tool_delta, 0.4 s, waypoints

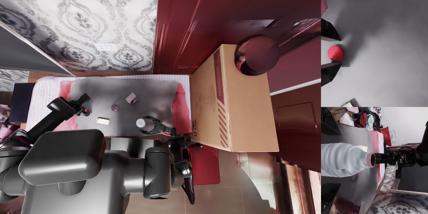R -62 1027 40, -94 26 23, 24 0 97, 88. L -511 1132 136, 0 100 0, 71 0 -70, 43. Camera 1165, 8 98 16, 100 -8 0

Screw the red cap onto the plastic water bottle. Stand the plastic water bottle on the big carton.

R501502517499500500454 L501501503500500500457
